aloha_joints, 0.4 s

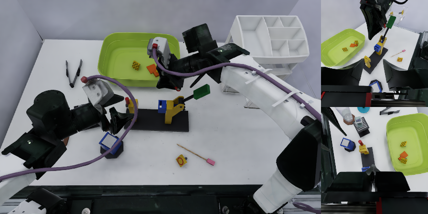R joints 29 105 91 -36 -38 -34, 363 -9 200, 17 78 -60, 98 -21 0, 0. L joints -25 56 32 12 30 8, 269 92 220, 56 -81 -19, -82 -56 -3, 64. Camera -3 6 704, 49 -3 -87, -1 -100 3
[-0.439, 0.986, 0.563, 0.211, 0.527, 0.131, 0.70, 0.510, 1.824, 1.595, -0.626, -0.659, -0.601, 0.00]

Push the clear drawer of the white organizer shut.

[-0.653, 1.083, 0.750, -0.135, 0.278, 0.153, 0.70, 0.386, 1.723, 1.618, -0.750, -0.621, -0.574, 0.00]
